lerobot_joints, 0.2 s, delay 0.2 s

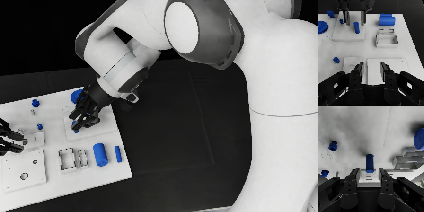R joints 12 32 18 -118 68 145 5, 489 138 67, -9 70 -71, -99 -13 0, 36. L joints 11 14 13 -140 -55 121 105, 420 293 81, 7 -70 -71, -99 -12 2, 32. Camera -200 -7 858, 66 -9 -74, -14 -99 0
{"right_j1.pos": 11.9, "right_j2.pos": 31.6, "right_j3.pos": 18.4, "right_j4.pos": -118.1, "right_j5.pos": 68.1, "right_j6.pos": 144.5, "right_j7.pos": 5.0, "right_grip.pos": 42, "left_j1.pos": 10.5, "left_j2.pos": 14.0, "left_j3.pos": 13.4, "left_j4.pos": -140.0, "left_j5.pos": -55.2, "left_j6.pos": 120.9, "left_j7.pos": 104.8, "left_grip.pos": 38}

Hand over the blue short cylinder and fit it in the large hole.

{"right_j1.pos": 11.9, "right_j2.pos": 31.6, "right_j3.pos": 18.4, "right_j4.pos": -118.1, "right_j5.pos": 68.1, "right_j6.pos": 144.5, "right_j7.pos": 5.0, "right_grip.pos": 43, "left_j1.pos": 10.9, "left_j2.pos": 10.3, "left_j3.pos": 13.9, "left_j4.pos": -144.2, "left_j5.pos": -56.0, "left_j6.pos": 121.6, "left_j7.pos": 106.5, "left_grip.pos": 37}
